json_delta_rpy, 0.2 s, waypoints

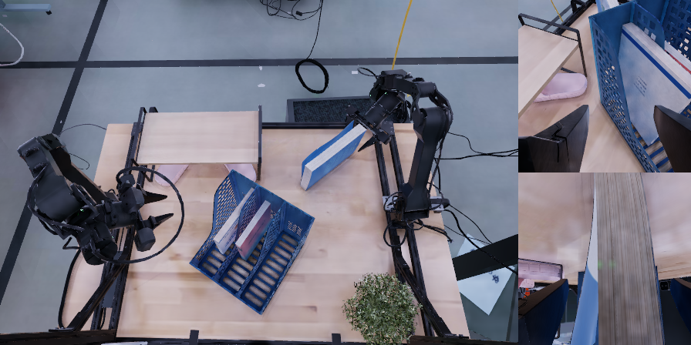R 248 -309 96, -53 61 -58, -76 -65 2, 70. L -67 217 323, 38 -72 -59, -89 -46 -2, 43. Camera -310 -36 1041, 42 4 -91, 2 -100 -3

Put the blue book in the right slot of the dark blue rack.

{"right": {"position": {"x": -1.9, "y": 2.6, "z": -6.1}, "rotation": {"roll": 1.1, "pitch": 0.9, "yaw": 0.0}, "grip": 0.85}, "left": {"position": {"x": 0.1, "y": 0.0, "z": 0.0}, "grip": 0.55}}
